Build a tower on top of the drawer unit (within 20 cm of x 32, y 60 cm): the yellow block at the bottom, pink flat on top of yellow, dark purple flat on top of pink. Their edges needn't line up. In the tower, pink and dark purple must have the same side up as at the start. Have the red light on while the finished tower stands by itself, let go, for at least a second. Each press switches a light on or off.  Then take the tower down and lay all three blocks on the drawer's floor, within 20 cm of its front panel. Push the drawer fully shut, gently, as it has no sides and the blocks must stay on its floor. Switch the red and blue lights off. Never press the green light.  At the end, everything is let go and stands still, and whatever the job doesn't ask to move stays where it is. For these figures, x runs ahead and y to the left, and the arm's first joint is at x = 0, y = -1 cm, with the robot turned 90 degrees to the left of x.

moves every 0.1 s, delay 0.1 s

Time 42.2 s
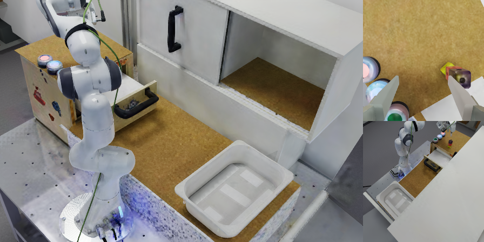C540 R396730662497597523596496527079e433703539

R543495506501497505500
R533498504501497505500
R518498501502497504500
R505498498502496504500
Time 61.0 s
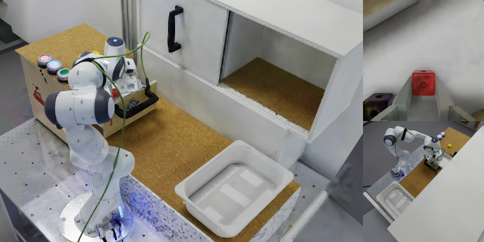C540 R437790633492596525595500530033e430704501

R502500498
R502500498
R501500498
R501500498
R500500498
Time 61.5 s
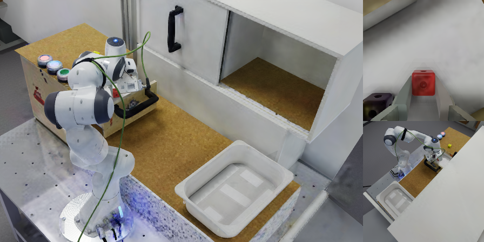C540 R438790633492596525596500529033e430704501

R500500498
R500500498499499500540
R500500498499499500540
R500499498499500500535
R500499499500500500515
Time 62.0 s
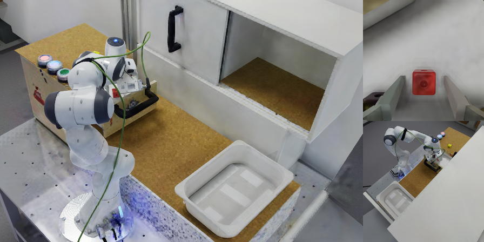C540 R438790632492597525595500530070e430704501

hold
hold
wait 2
R500483500
R500468500
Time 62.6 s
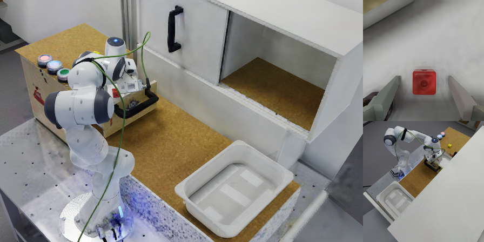C540 R438790632492597524595500530079e430704501

R500444500500494499500
R500426500500487499500
R497414506501480499500
R494410512501475499500
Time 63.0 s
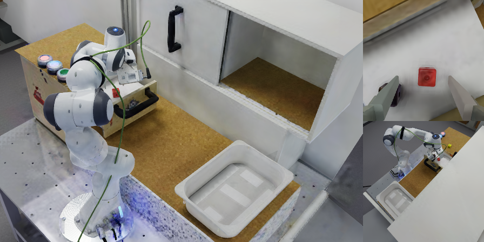C540 R436775632489597523593501537079e430704499

R481422529500473499500
R469436544499471499500
R458459563498471499500
R451477575497471499500
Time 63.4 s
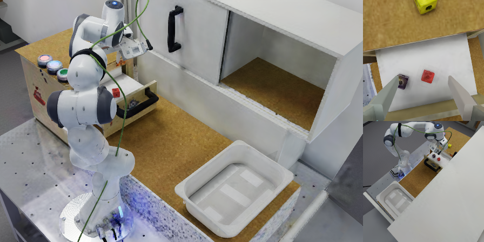C540 R431749636484596523579499561079e432703504

R453493576497474499500
R456500572497477499500
R465503559497481498500
R473502548498485498500
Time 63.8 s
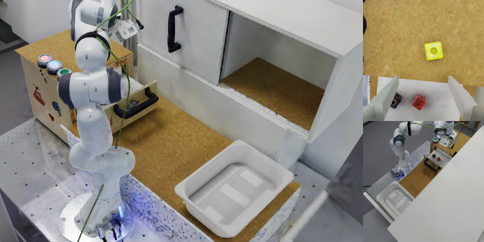C540 R417745655478596517560500580079e436701525

R485500532499491498500
R494500520500495497500
R500500511500498497500
R501501506500500496500
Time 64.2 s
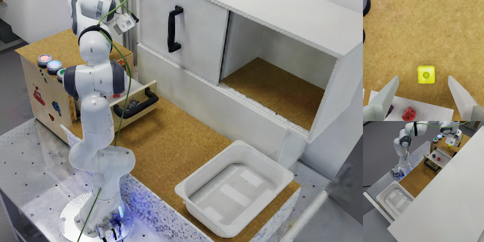C540 R411745663475596513551501586079e437703537

R502502505499500496500
R502504505499500496500
R501504506499501497500
R500504506
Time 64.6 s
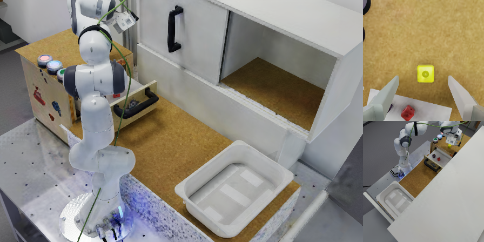C540 R411744664477596513550500587079e437703538

R500503504
R500501502
hold
R501498499
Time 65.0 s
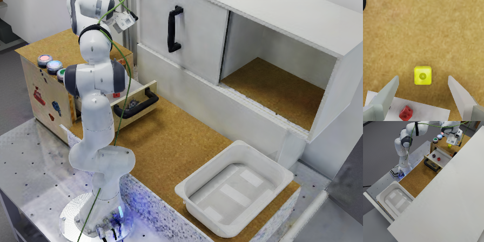C540 R411746665478597512550500586079e437703540

R501498498
R501499498
R501500498
hold
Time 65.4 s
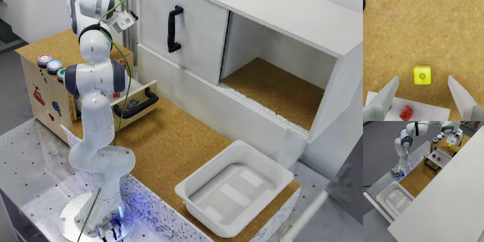C540 R411745665478597513551501586079e437703540

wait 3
R500514498
R500527498
R500537498
R500542500
R500537499
R500530498503499500500
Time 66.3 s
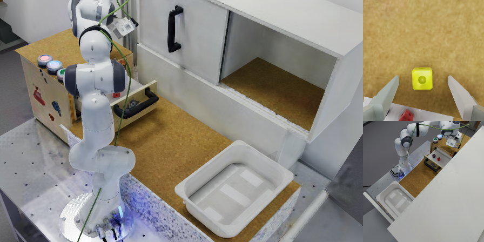C540 R411755665478597511552502585079e437703540

R500518497503498501500
R500508497504498501500
R501502498504498501500
R500499498504498501500
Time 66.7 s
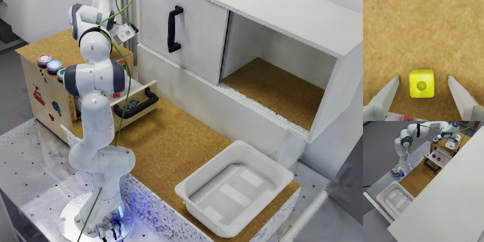C540 R411761665479597510553502585079e437703539

R500499499503498501500
R500501499503498501500
R500501499503498501500
hold
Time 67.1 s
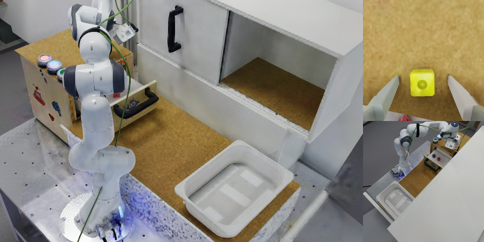C540 R412761665479597512552500586079e437703538

hold
hold
hold
hold
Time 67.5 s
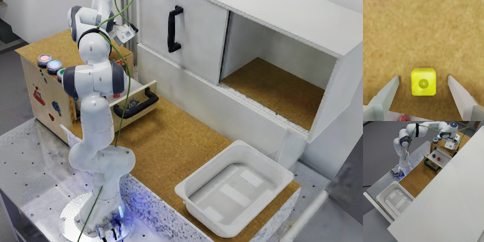C540 R412761664479597514551499586079e437703537

hold
hold
hold
hold
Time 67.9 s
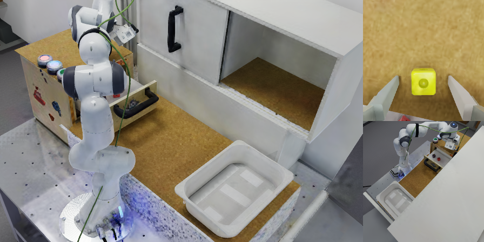C540 R412761664478597514551499586079e437703537

hold
R499500501499500500492
R499500501499500500492
R499500501499500500485
R499500501499500500485
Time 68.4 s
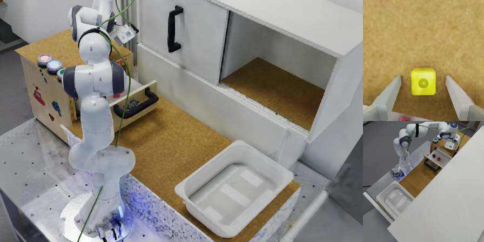C540 R412761664478597514551500586069e437703537

R499500501499500500485
R499500501499500500485
R499500501499500500485
R499500501499500500485
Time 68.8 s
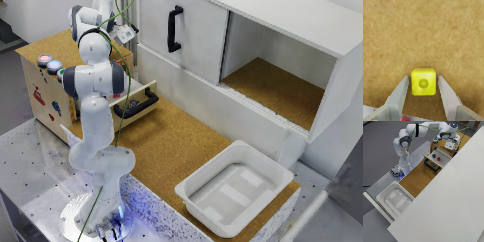C540 R412761664478597514551500586045e437703537

R500500501499500500485
R500500501499500500485
R500500501500500500485
R500500501500500500492
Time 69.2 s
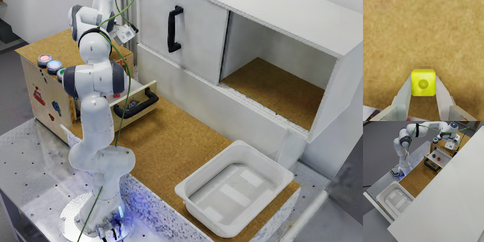C540 R411761665478597513551500586034e437703537

R500500500500500500492
R504485498500501500492
R507469497
R531462487500511500490
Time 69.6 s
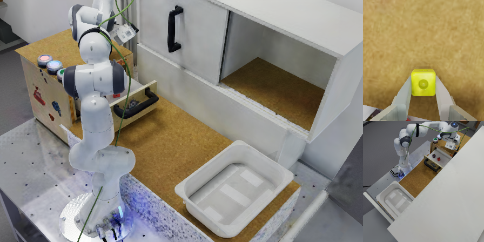C540 R412759665478597512551501586034e437703537

R554462478501521500490
R575477467501530499490
R587490458501534499490
R583519454500535499490
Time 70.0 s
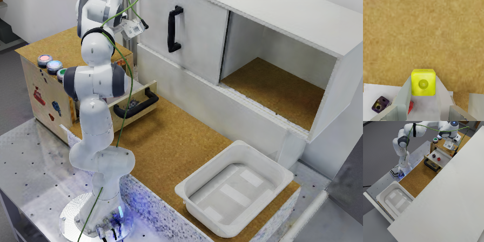C540 R426749661479596516566501575034e438702532

R574542454500536498490
R552564465501534498490
R534576474501532497490
R517576481502525496490
